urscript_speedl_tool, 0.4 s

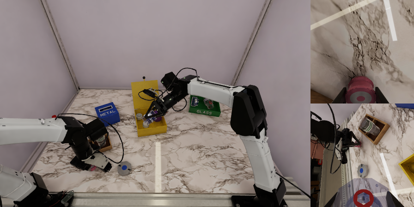R -19 470 462, -79 50 -36, 16 74 66, 61. L -263 617 307, 0 100 0, -36 0 -93, 37. Camera 643, 1 65 76, 100 -2 0

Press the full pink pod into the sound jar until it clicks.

speedl(in_tool([-0.045, -0.021, 0.002, 0.02, -0.07, 0.67]), a=5) # right
rq_move(202) # right
speedl(in_tool([-0.003, 0.005, -0.066, -0.02, -0.02, 0.00]), a=5) # left
rq_move(255) # left
